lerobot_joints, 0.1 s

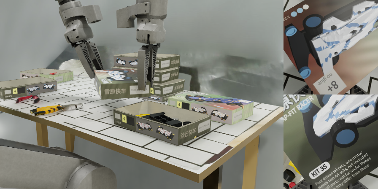R joints 42 -45 -124 -121 37 -45 51, 418 -127 109, -3 6 -100, 95 31 -1, 46. L joints -31 65 111 -128 -70 54 -17, 432 98 116, 13 -37 -92, -96 -30 -1, 46. Camera -221 -655 267, 74 63 -22, 65 -76 0
{"right_j1.pos": 41.9, "right_j2.pos": -44.5, "right_j3.pos": -124.4, "right_j4.pos": -121.5, "right_j5.pos": 36.5, "right_j6.pos": -45.0, "right_j7.pos": 51.4, "right_grip.pos": 38, "left_j1.pos": -31.2, "left_j2.pos": 65.0, "left_j3.pos": 111.3, "left_j4.pos": -128.5, "left_j5.pos": -70.1, "left_j6.pos": 53.9, "left_j7.pos": -16.6, "left_grip.pos": 38}

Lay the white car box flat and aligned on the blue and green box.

{"right_j1.pos": 43.3, "right_j2.pos": -48.6, "right_j3.pos": -127.2, "right_j4.pos": -119.2, "right_j5.pos": 26.4, "right_j6.pos": -36.9, "right_j7.pos": 58.2, "right_grip.pos": 37, "left_j1.pos": -26.1, "left_j2.pos": 56.5, "left_j3.pos": 105.2, "left_j4.pos": -126.3, "left_j5.pos": -86.0, "left_j6.pos": 57.3, "left_j7.pos": -0.9, "left_grip.pos": 37}
